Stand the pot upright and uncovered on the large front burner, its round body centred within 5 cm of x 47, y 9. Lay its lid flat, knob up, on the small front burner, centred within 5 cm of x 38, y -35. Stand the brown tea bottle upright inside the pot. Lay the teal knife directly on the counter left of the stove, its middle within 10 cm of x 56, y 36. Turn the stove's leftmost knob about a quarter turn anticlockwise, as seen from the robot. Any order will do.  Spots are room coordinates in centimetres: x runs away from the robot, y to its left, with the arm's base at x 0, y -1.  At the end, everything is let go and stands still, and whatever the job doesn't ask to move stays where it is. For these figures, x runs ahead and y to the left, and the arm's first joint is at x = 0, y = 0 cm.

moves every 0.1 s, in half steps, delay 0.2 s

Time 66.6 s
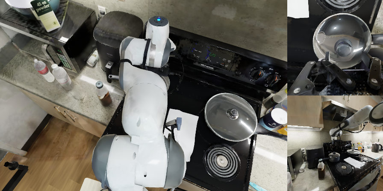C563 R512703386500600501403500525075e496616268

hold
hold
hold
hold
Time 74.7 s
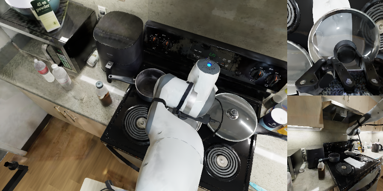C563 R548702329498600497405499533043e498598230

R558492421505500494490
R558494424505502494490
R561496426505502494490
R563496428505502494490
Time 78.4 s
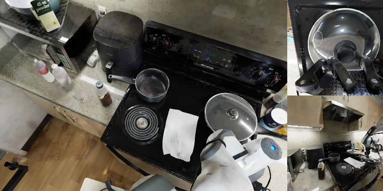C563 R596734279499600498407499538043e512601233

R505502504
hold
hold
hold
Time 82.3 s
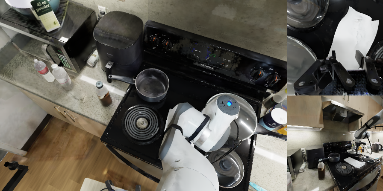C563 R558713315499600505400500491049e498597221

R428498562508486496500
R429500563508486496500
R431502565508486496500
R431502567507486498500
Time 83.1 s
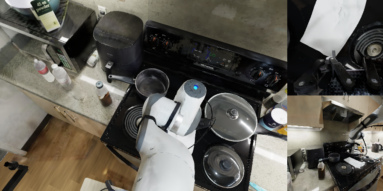C563 R536712331499600510404501473049e496597225

R436504577507484498500
R436504577507484498500
R436504577507482498500
R435502578507482498500
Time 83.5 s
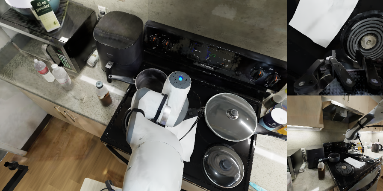C563 R525712340498599511406502465049e495598229

R435504578507482498500
R435504578507482498500
R435504578507480498500
R433504580507480498500
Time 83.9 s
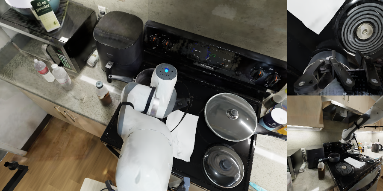C563 R512712351497599513411504455049e494599236

R439504577507482498500
R447502570507484498500
R456502562506488499500
R474502546506492499500
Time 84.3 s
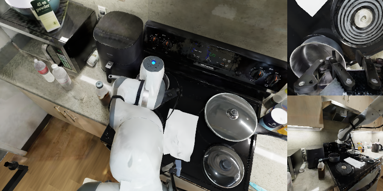C563 R503713359497599514415505447049e493601241

R480502540506492499500
R482502534504494498500
R480500533504494498500
R480500530504494498500
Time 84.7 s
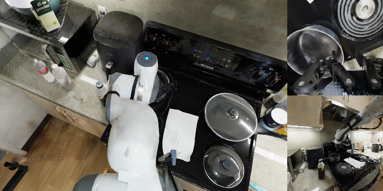C563 R498713364496599515418506443049e492602245

R483500527504494498500
R487500525504496498500
R488500524
R488500524504496498500
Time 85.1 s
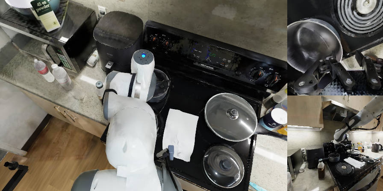C563 R494713367496599516420506441049e492603247

R491500521
R496500517
R500500513
R501500511
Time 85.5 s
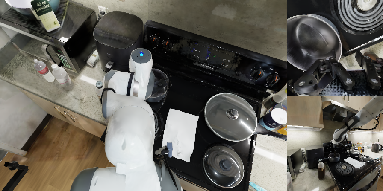C563 R493713369496599516420506440049e491604248

R501500511
R501500511
R502500510
R502500507
R502500504
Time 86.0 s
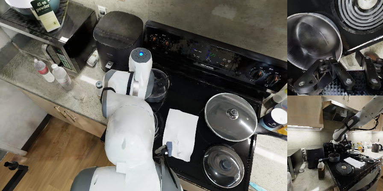C563 R493713370496598517421507440049e491604249

hold
hold
hold
hold
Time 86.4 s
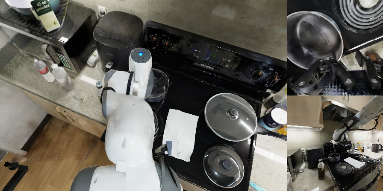C563 R493713370496598517421507439049e491604249

R502518501
R501534506502500501500
R501550508
R499560507
R498564506502500504500
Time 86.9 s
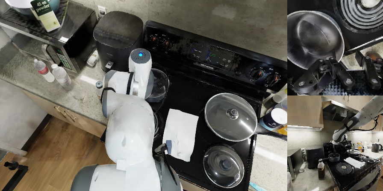C563 R493716372496598518421508439049e491605251

R496562505
R495554503
R494544501
R493532499
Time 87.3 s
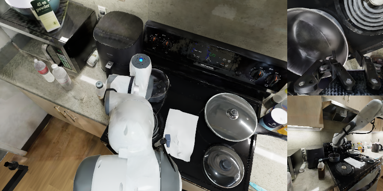C563 R493725373497598519421509439049e491608256

R494524498
R494514498
R494510498
R495504496501502506460
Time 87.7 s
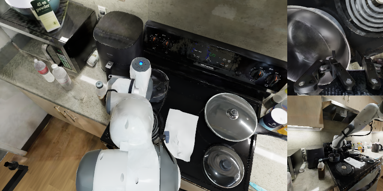C563 R493730374497598519421509439049e491609259

R494502495501502506460
R494500495501502506460
R495500496499500504464
R497502495500500503473
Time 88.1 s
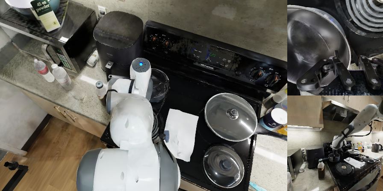C563 R493730374496598519421508439032e491610259

R499502494500500503482
R499502494499500502491
R499502494499500502493
R501502496500500500493
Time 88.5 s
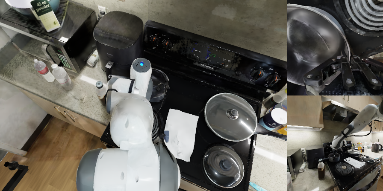C563 R492730374495598519421507439007e491610259

R501502496500500500493
R501502496
R501502496
R501502496
R501502496
R501492496
R501482496
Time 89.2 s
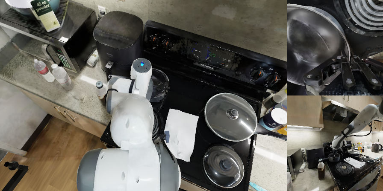C563 R492730374494598519421507439007e492610259

R501448496501500496493
R501414496502500491493
R501416496502500491493
R501424496502502494493
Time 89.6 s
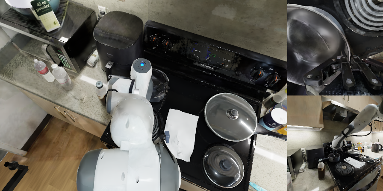C563 R492730374495598519421508439008e492609259

R500440497
R501454498
R502462501
R502462504
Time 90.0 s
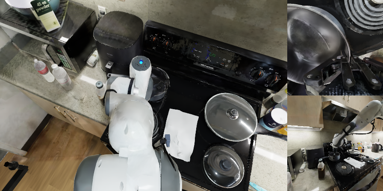C563 R492724373496598520422509438007e491607255

R501464506
R501470506
R501482506
R502494507
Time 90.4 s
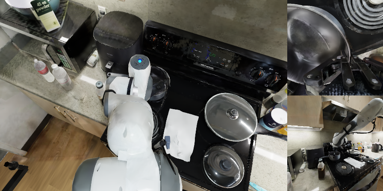C563 R492721373497598520421510439007e491606254

R503504505
R502508504
R501508506
R499508504
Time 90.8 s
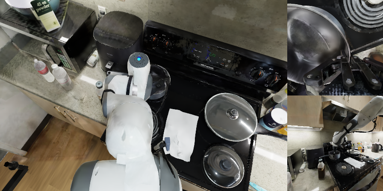C563 R493718373498598521421511440007e491606252

R498508506
R499506507
R499504507
R501502506
hold
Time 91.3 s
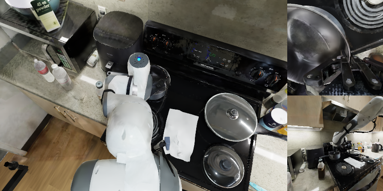C563 R493719373498598520421510440007e491606253

hold
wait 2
R496498471500514500493
R493498442500530500493
R486498413500542500493
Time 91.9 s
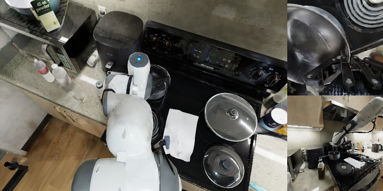C563 R493720373498598520420510440007e491606253

R482492394503548500493
R475486386503552500493
R472482383504554501493
R467482389504554501493
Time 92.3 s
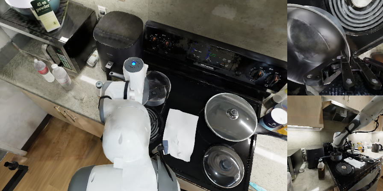C563 R490721364503598518409510460007e490603248

R464484397506556499493
R457488407506556499493
R450492414504556501493
R447502420504556501493
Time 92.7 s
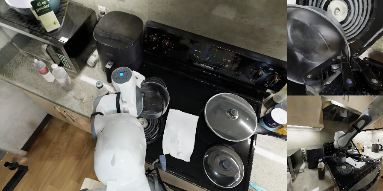C563 R486720353508598517402511484007e489600239

R452510426502552501493
R467512439500538500493
R481520451500524500493
R494522461498512499493
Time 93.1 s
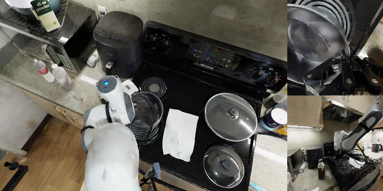C563 R476722344512598516401510513007e488598234

R498524467500506500493
R498524475
R497524479
R494524482
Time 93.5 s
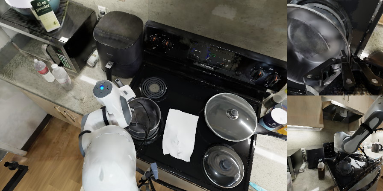C563 R475724341513598515402511518007e487598234

R494524485
R495524488
R496524489
R496520489
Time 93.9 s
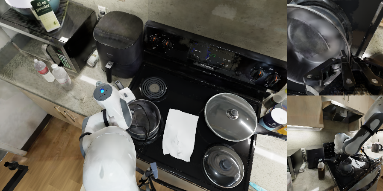C563 R475727340513598515402510518007e487599234

R498514490
R498510490
R499506489
R499504489
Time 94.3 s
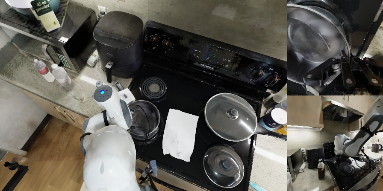C563 R475729340513598515402510518007e487599236

R499504489
R499504489
R499502492
R502498494
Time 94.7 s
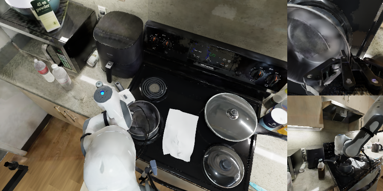C563 R475730339513598515402510518007e487599236

R503496497
R504496495
R503496497
R503496497
R503496497
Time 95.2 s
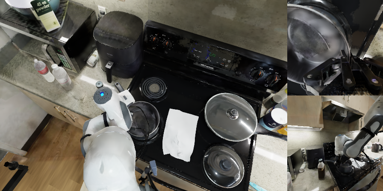C563 R474730339513598515402510518007e487599236

R503496500
hold
hold
hold
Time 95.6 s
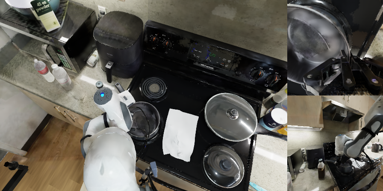C563 R475730338513598515402510518007e487599235

hold
hold
R500500500498500499530
R500500500498500499530
R500502500498500499528
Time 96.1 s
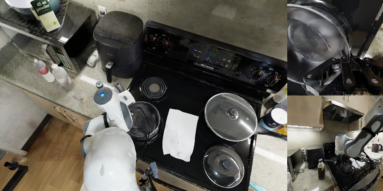C563 R475730338513598515402510518008e487599235

R501506498498500499519
R501512496497500497511
R501514496
R501514496
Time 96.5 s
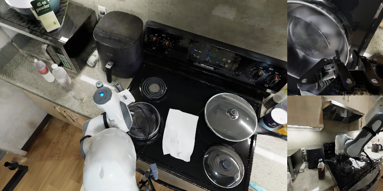C563 R475728339513598517402510518036e487598234

R500514497
R498510499
R497508500
R499502502
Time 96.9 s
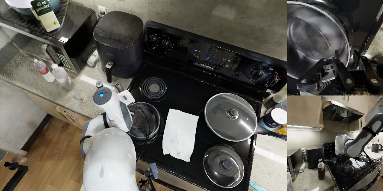C563 R475729338514598516402511518037e487599234

hold
R499498504
R496480502
R494462498
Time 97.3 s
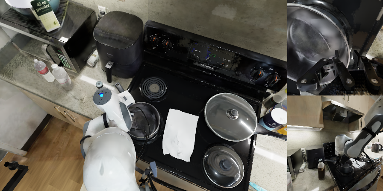C563 R475730338514598515402511518037e487599234

R493436496
R491412492
R497400503506500502500
R501400514512500502500
R513416534518500500507
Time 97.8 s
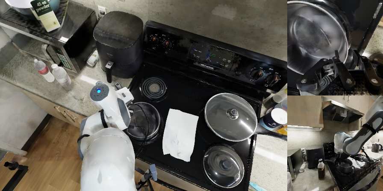C563 R475721340516597516403512520037e487598231

R522434549524500496507
R533450564528502495505
R535458576532502496500
R535462583535502495500
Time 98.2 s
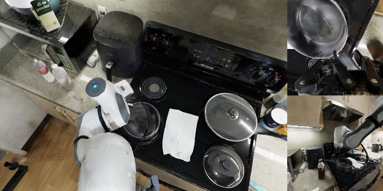C563 R476711345517595524403512521044e488597226

R532466587537502497500
R529470590537502497500
R528472591535502498500
R527472593534502497500
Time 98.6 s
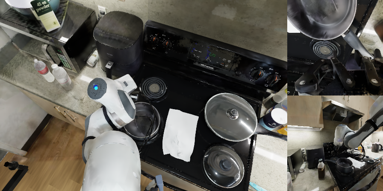C563 R483704356523589540404513525044e488597227

R526470594534502497500
R524470596533502498500
R524470596533500498500
R526472597531500500500
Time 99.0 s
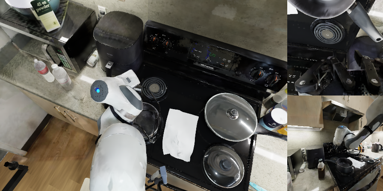C563 R488699369528580554405513530044e489598232

R527472596531500500500
R526472594530500499500
R524472596530498499500
R522474596530498499500
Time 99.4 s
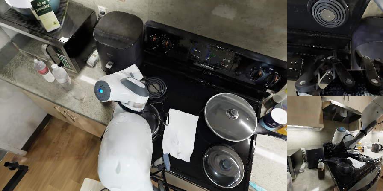C563 R494693381532569565407511534044e490600239

R522476596528498500500
R522480596528498500500
R523484597527498499500
R523490597528498497500
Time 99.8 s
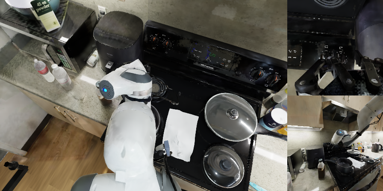C563 R500687395536554576408508538044e492603248

R525494599528498497500
R527504598528500495500
R529510600528500495500
R528518594525502495500
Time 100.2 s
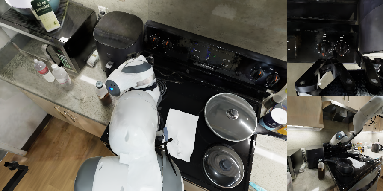C563 R505684408538541583408504539044e492608256

R523524584521500497500
R516524571518500497500
R509520549511500499500
R506516539
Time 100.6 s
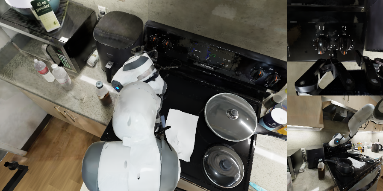C563 R510685420540528587409501541044e493614265

R506514534
R506512531
R507514526500498500500
R504518524
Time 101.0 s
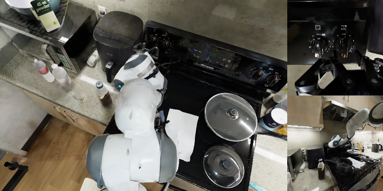C563 R511686425541525588409500542044e493618270

R503518521
R503518521
R502518520
R498518514
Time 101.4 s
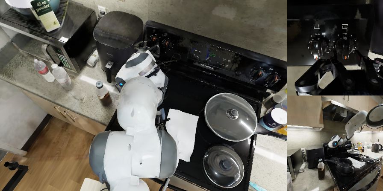C563 R513687428541523588409499542044e493620272

R495516509
R493516505496496499500
R493514502496496499500
R493514499496496499500
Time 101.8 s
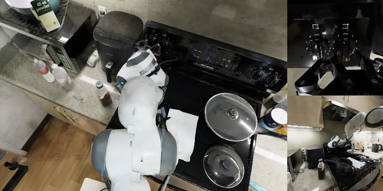C563 R514687430541523588410499543044e494622274

R494514498
R496512499
R496510499
R497506497
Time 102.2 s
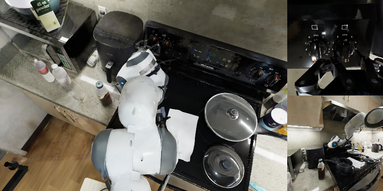C563 R513688430541523588409500542044e494622274

R498502499
hold
hold
hold
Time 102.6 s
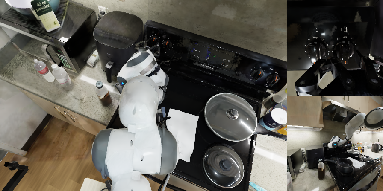C563 R513689430540524588409500541044e494622274

hold
hold
hold
R502504501
